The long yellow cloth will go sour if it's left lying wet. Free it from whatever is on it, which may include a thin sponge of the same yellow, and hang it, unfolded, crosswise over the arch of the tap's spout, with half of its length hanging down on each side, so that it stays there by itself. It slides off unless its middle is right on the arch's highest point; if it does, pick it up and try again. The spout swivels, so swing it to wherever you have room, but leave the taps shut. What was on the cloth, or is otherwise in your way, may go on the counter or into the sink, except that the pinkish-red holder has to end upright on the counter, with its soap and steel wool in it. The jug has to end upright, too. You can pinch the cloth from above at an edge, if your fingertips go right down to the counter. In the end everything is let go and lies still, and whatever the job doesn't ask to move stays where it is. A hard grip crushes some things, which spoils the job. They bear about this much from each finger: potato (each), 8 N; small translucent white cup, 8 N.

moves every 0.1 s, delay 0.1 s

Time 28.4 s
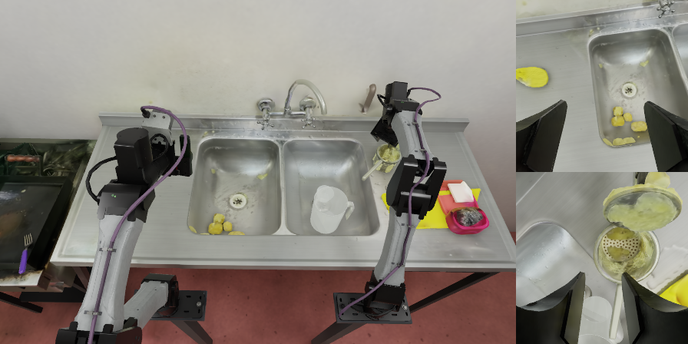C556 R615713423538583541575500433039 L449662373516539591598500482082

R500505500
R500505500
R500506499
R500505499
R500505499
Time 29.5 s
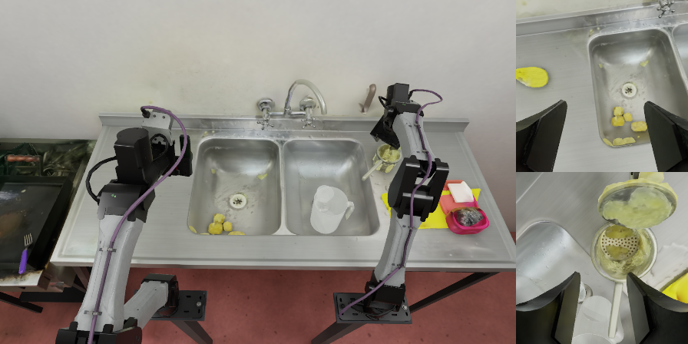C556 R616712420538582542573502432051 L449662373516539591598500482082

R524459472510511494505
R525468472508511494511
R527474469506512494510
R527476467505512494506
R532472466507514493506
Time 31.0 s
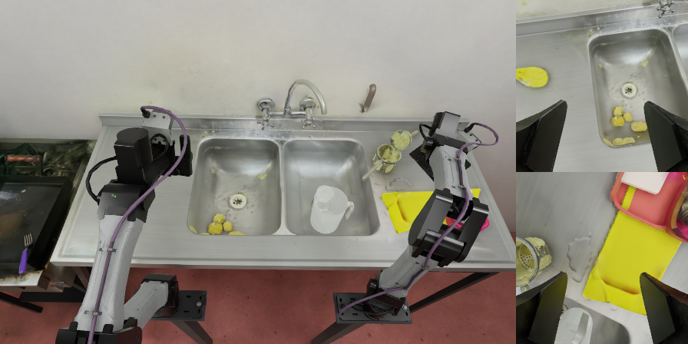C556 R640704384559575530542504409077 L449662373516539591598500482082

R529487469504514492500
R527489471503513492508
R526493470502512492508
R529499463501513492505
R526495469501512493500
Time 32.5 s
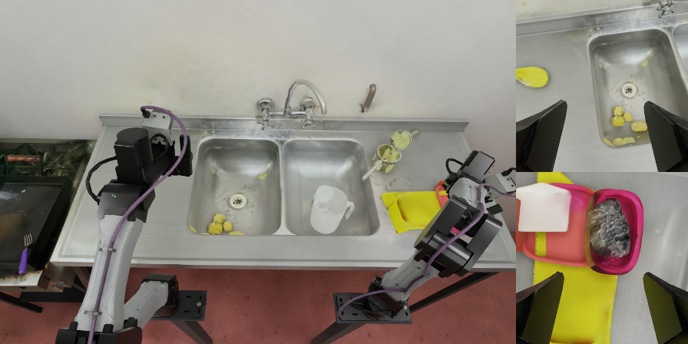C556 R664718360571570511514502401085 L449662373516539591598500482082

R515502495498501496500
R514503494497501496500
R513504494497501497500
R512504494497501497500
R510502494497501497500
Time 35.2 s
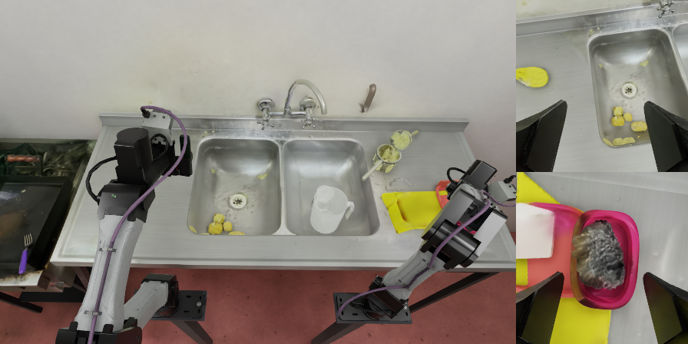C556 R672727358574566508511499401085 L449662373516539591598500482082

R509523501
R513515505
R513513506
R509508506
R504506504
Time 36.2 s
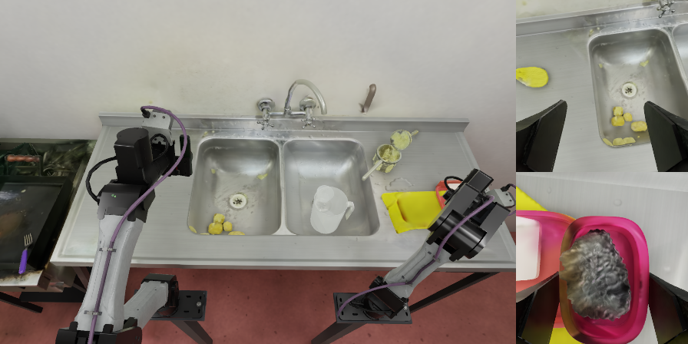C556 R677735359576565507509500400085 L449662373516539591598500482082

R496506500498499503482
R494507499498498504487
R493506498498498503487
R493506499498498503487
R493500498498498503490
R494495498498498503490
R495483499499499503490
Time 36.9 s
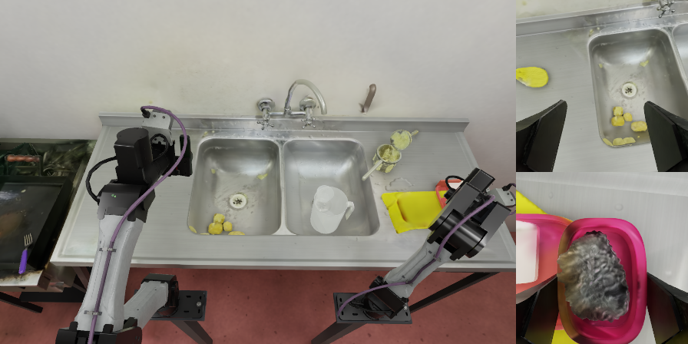C556 R678735359576564507508501400082 L449662373516539591598500482082

R494473499499498503490
R495463499
R496454499
R498457500502499498490
R502461503504500496490
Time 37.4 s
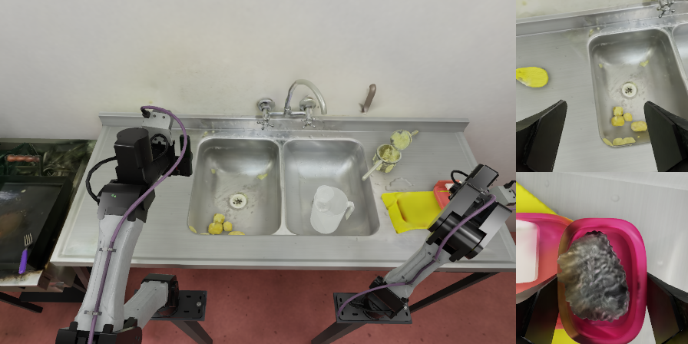C556 R676733357571571504510495401082 L449662373516539591598500482082

R506464506506500493490
R508465507507500492490
R508465508507500492490
R508465508508500492490
R509467509508501492490
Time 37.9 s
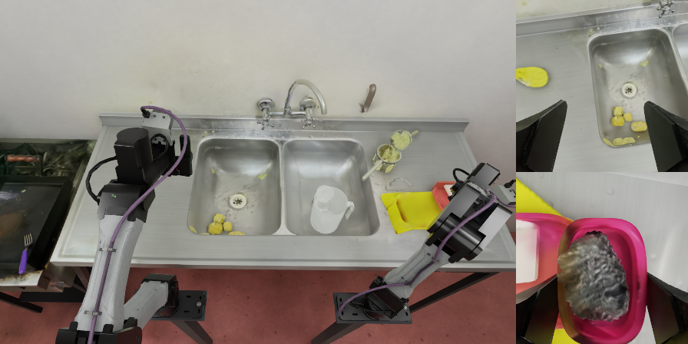C556 R674731356569572502511493401082 L449662373516539591598500482082

R510470510508501492490
R509478509507501493490
R508487508505501495490
R507493506504501496490
R506495505503501497490
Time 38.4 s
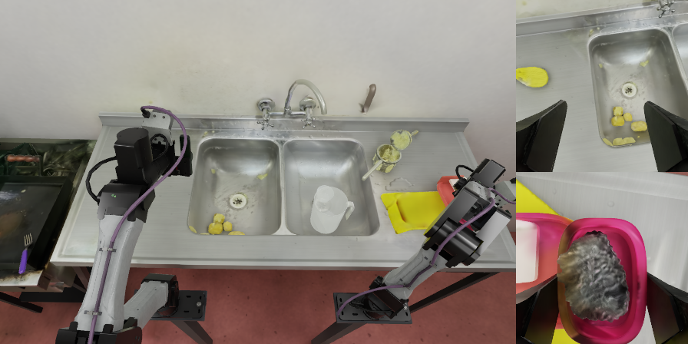C556 R675725357572569506511497401082 L449662373516539591598500482082

R505496504503501498490
R504497503
R502499502
hold
hold
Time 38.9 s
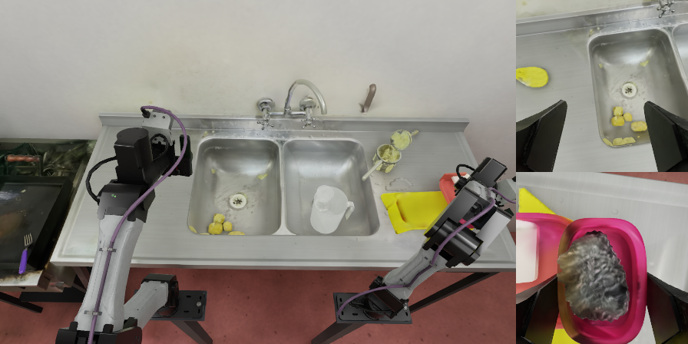C556 R677723358574567507511499401082 L449662373516539591598500482082

hold
hold
hold
hold
hold
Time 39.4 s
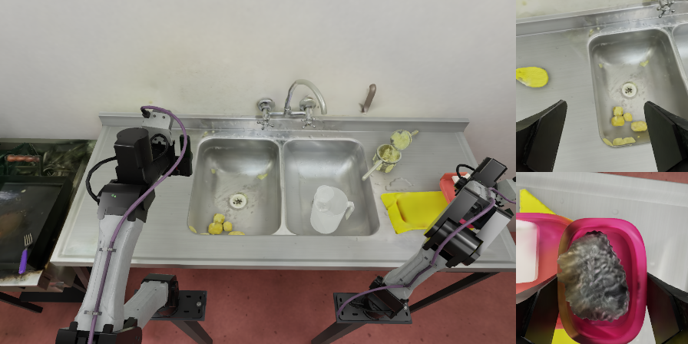C556 R677723359574567507510500401082 L449662373516539591598500482082

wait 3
R501502509499499500490
R502502519499497500490
R505504531499495500490
R502511540497493502490
R498517538495493503490
R496519537494493504490
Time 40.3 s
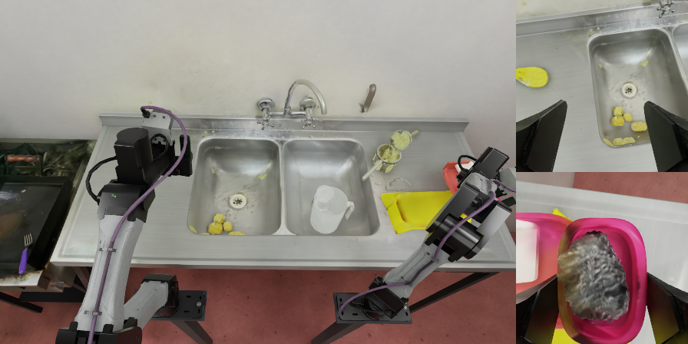C556 R681719369576564513514503401082 L449662373516539591598500482082

R496519536494492504490
R496519533494493504490
R496520534493492504490
R495521536493491505490
R495521532493491505490
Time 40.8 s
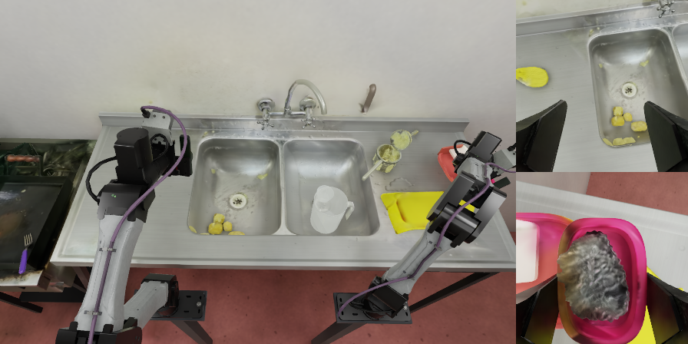C556 R684719386576563519521504402081 L449662373516539591598500482082

R494522533492491505490
R493523535492490505490
R492524530492491505490
R490527530492490505490
R490529532491489506490
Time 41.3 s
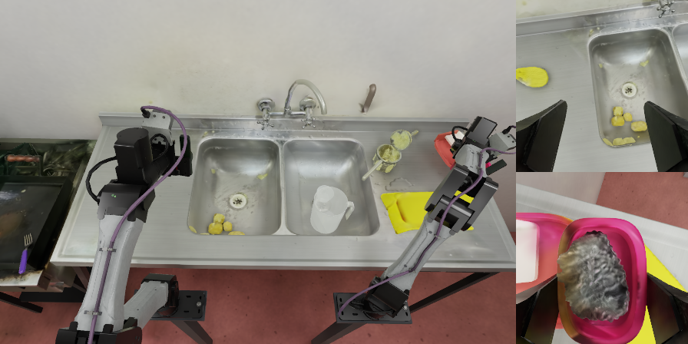C556 R687719401575562524527504404081 L449662373516539591598500482082

R492534530492490505490
R491539525492491505490
R488546512492492505490
R490547506492494505490
R490551501493495505490
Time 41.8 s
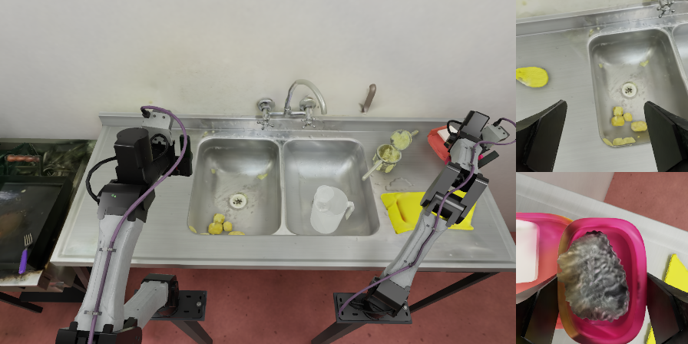C556 R688724411573563528533503406081 L449662373516539591598500482082

R490556499494495504490
R490549499494495504490
R490542499494495504490
R491532501495496503490
R491526501496496502490
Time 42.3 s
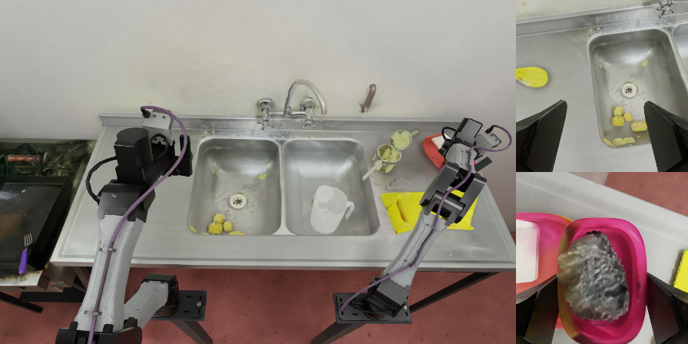C556 R687732411571565526534501406081 L449662373516539591598500482082

R491526501496496503490
R491527500495496503490
R491525499495496503514
R492520499496497503506
R494512499497498502505
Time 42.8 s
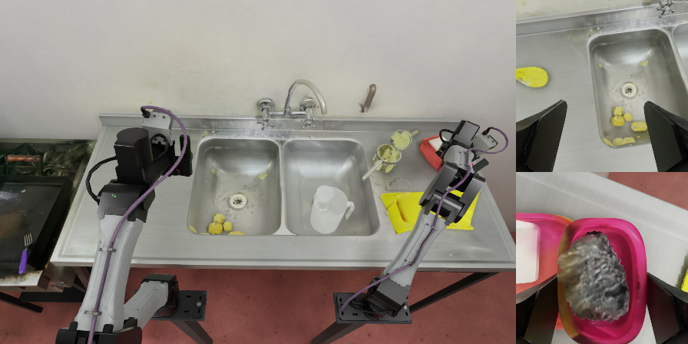C556 R687735412571565527535501406084 L449662373516539591598500482082

R493513496496498503500
R494513496496499503500
R494512496497499503500
R495508497497499502500
R496505497497499502500
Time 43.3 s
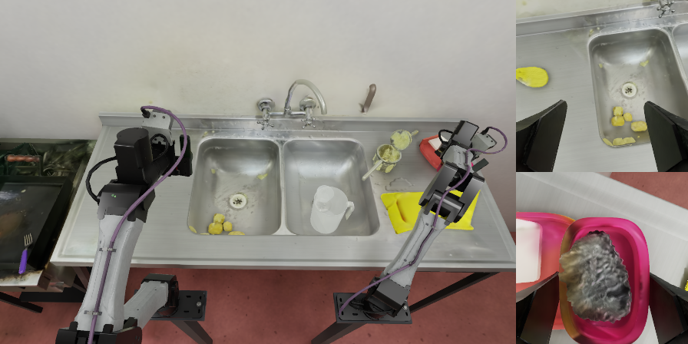C556 R686736412571565528536501407086 L449662373516539591598500482082

R497499498497500502500
R498493499497500502500
R498486500497500502500
R499480501498499502500
R499466501
R501454501
R502446500
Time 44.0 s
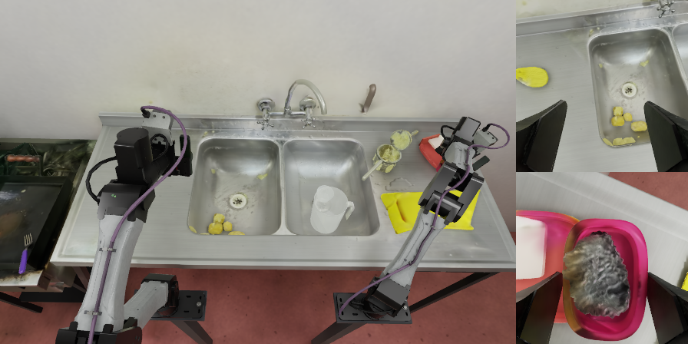C556 R686732413569567528538500407086 L449662373516539591598500482082

R501445498
R500463494
R498484490495502502500
R497500488494502503500
R498503489495502502500
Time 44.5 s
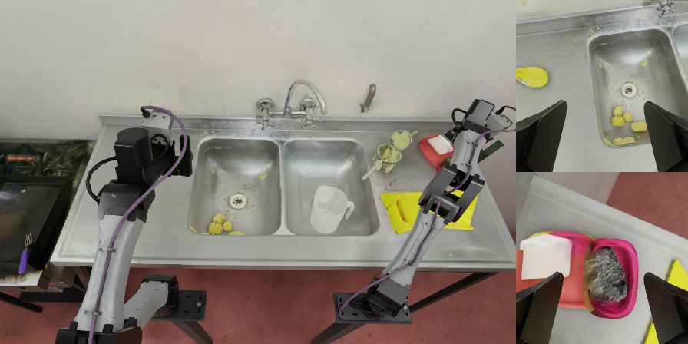C556 R687717415570565530538502408086 L449662373516539591598500482082

R500497491497502501500
R501492492
R502491493
R503490496
R504488497
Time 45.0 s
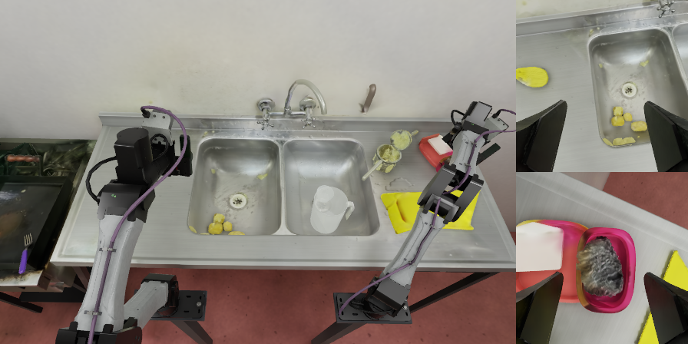C556 R685719414568568527538499408086 L449662373516539591598500482082

R505489498
R504493498
R504493498
R504493498
R503494498
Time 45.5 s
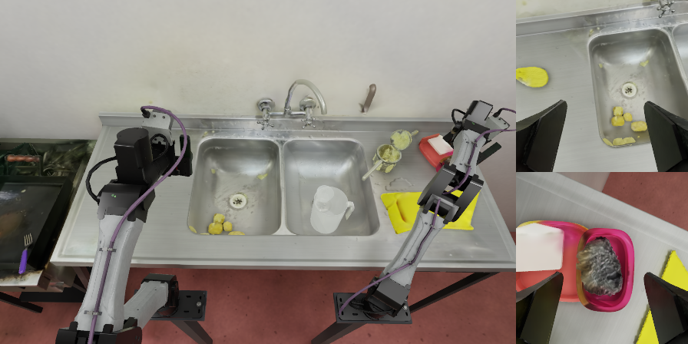C556 R685718414568568527538499408086 L449662373516539591598500482082

R502495499
R501495500
R501496500
R500496500
R500496501
R500496501
R500496501
R500496500
R500496501
R500496500
R500496501
R500497500
R500497500
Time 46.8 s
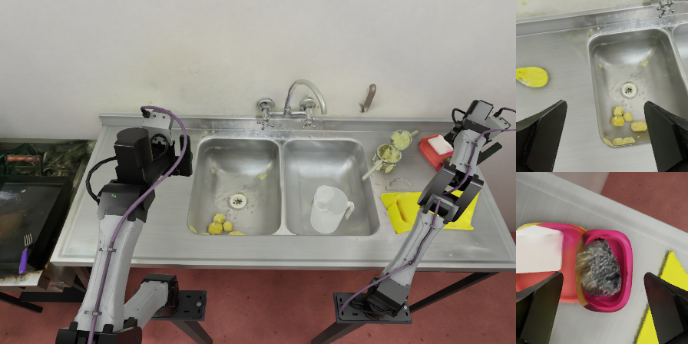C556 R686718413569568527537499407086 L449662373516539591598500482082

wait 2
R500503500
R500504500
R500504500
R500492503502499498500
R501480505505498496500
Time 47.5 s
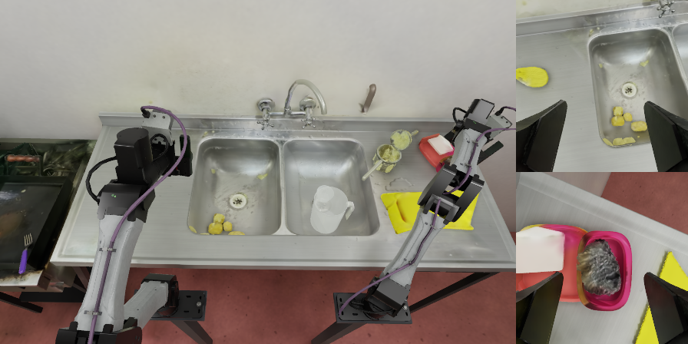C556 R686716413569567527537499407086 L449662373516539591598500482082

R500461507509495493500
R499445509513493490500
R493452506512490491500
R488467504509487492500
R482487500505485495494
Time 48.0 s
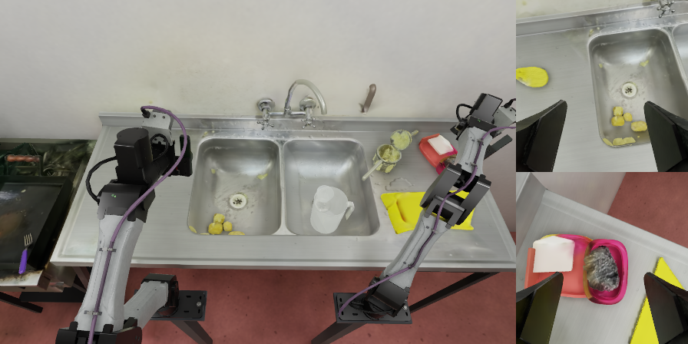C556 R684702412573558535540505408086 L449662373516539591598500482082

R478500499502483496494
R475503497502481496493
R472499497503480495500
R469493496504479494495
R468490497505478493500
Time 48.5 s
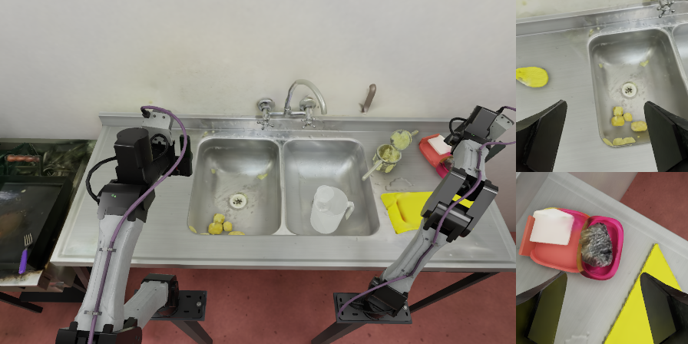C556 R675704404569557545552503415077 L449662373516539591598500482082

R465491496505476493494
R463493496505475493500
R460496495505473493494
R459497495505472493500
R469496502504477495500
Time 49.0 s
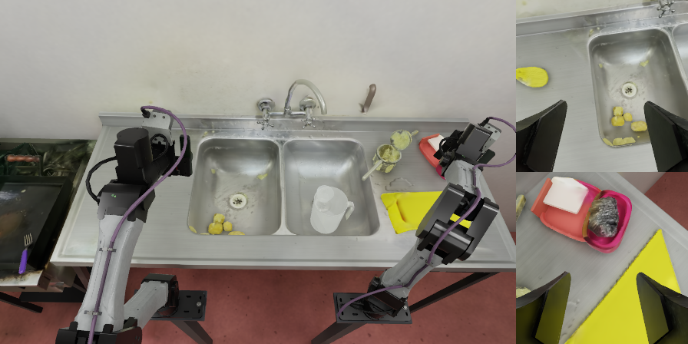C556 R662703394561552560569502428069 L449662373516539591598500482082

R470498502505477495495
R467502499505475494500
R468507496503477495500
R467508496503476495500
R467508497504475495500
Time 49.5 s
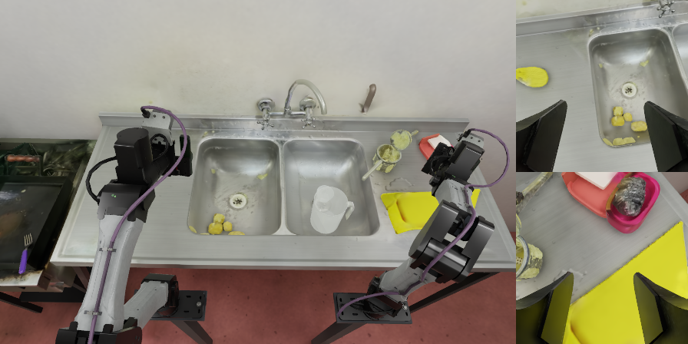C556 R649705389548549573583500445064 L449662373516539591598500482082

R468512494503477496500
R469515492503477497493
R469517492503478498493
R467521489502477499500
R465522488502477499500
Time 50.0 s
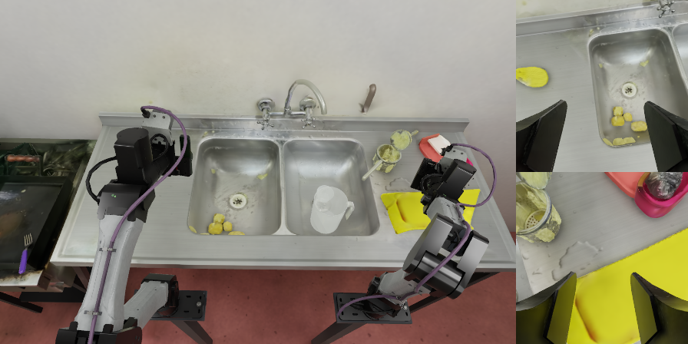C556 R638712383533548581593499463057 L449662373516539591598500482082

R464521487503477499500
R465519488503477499500
R472512493504480499500
R476508496504482499492
R478507496504483499492
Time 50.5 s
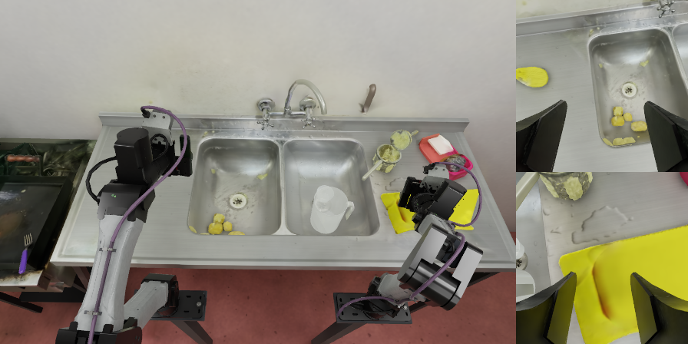C556 R627722375516550585598500481056 L449662373516539591598500482082

R478508495504484499500
R480507496503486500500
R482506497503487500500
R484504499503488500500
R485504498503489500500
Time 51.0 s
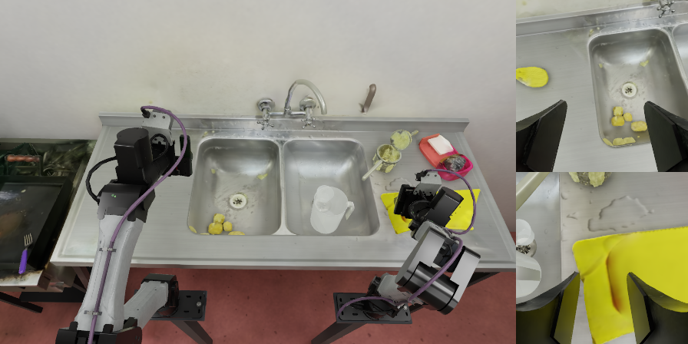C556 R622725372507549587600500491050 L449662373516539591598500482082

R486504498503490500500
R486504498503490500500
R486504498503490500500
R489503499503491500500
R491502501502492501500
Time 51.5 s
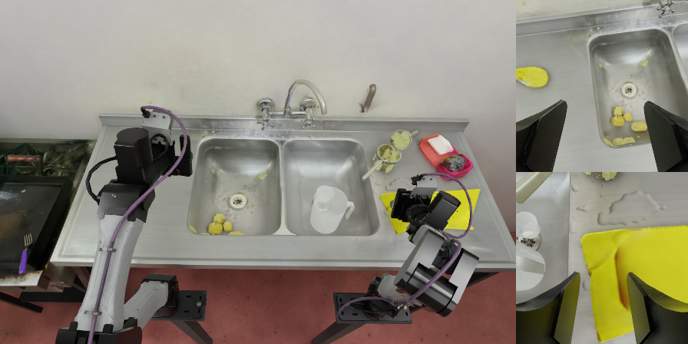C556 R619727371503548587600500496050 L449662373516539591598500482082

R492500502502493501500
R492500502502493501500
R493500502502493501500
R493500502502493501500
R494501502502494501500
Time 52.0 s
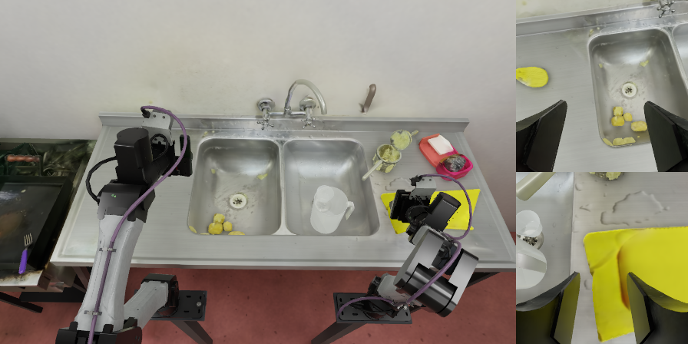C556 R618726370501548588600500499050 L449662373516539591598500482082

R495501502501496501500
R497503501
R498504500
R499504500
R500502500
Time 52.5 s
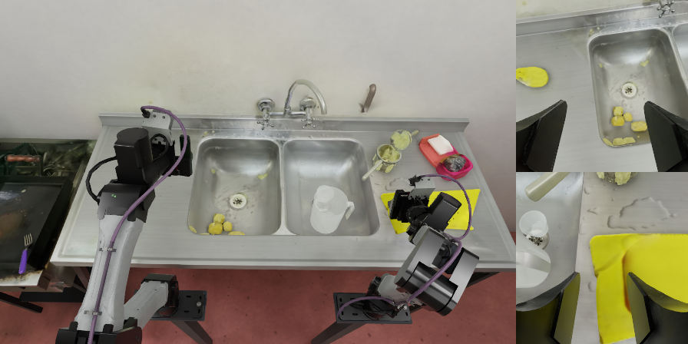C556 R617726371497546589600500503050 L449662373516539591598500482082

hold
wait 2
R501504503500500499500
R503507505501500499500
R502516506501499499500
R502520506
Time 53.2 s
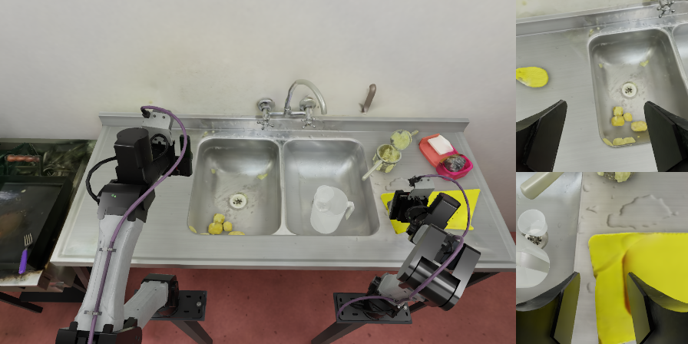C556 R617728372497547588600501503050 L449662373516539591598500482082

R500516504
R499512503502499498500
R499508503503499497500
R498511501
R497509500
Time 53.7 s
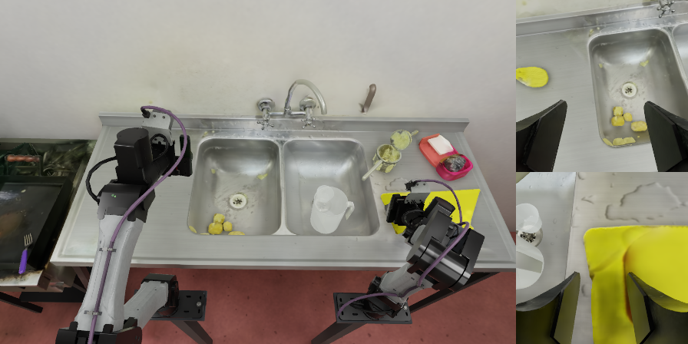C556 R617736372497547588600501503050 L449662373516539591598500482082

R498507500
R498505501
R497507500500499499500
R497509500
R496512498
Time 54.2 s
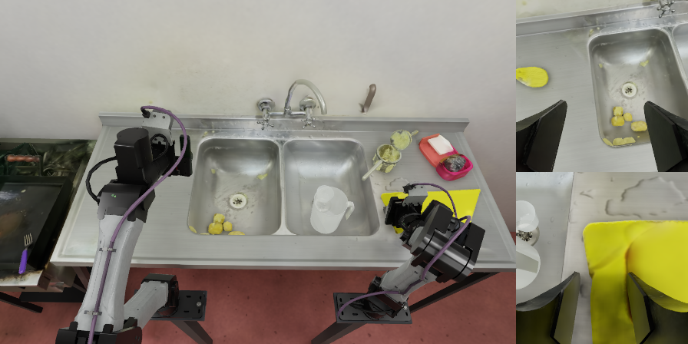C556 R618738372497545589600500503050 L449662373516539591598500482082

R495511497
R494511495497499502500
R493510494497500502500
R493510494496500503500
R493510494496500503500
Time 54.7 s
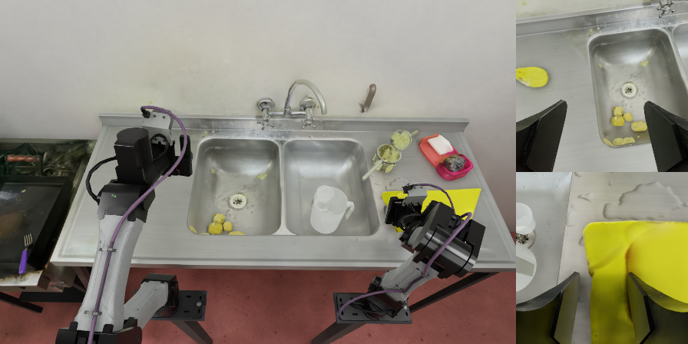C556 R618739373498543590600497504050 L449662373516539591598500482082

R493511494496500503460
R493510494496500503460
R493511494496500503467
R496511493495501503488
R498510494495502503492
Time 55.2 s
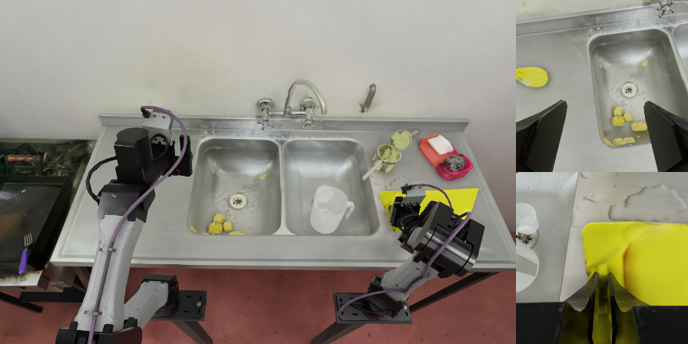C556 R617739374496543590600497506009 L449662373516539591598500482082

R498509494495501502492
R498508494496501502492
R498508494496501502492
R498508495496501502492
R498508495496501502492
R498508495496501502492
R498507495496501502492
R498507495496501502492
R498508495496501502492
R498508495496501502492
R498507495496501502492
R498508495496501502492
R498508495496501502492
R498507495496501502492
R498507495496501502492
R496503495496501502492
R494499495496501502492
R491490495496501502492
R488481495497501502492
R487472497
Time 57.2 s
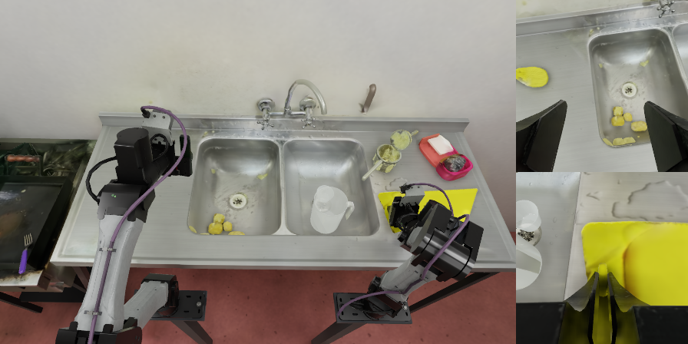C556 R615738372496546589600499506009 L449662373516539591598500482082

R489465501
R495455505505501499492
R501444508509501497492
R507430512512501496492
R510418515514500495492
